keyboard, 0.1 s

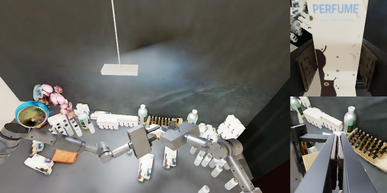R 104 581 416, -44 58 69, 85 3 52, 0. L 83 647 442, 87 -1 50, -29 -82 50, 36. Base. Camera 912, 1 66 75, 100 -1 0

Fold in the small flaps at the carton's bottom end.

R> d1 f6 s2 x1 L> x4
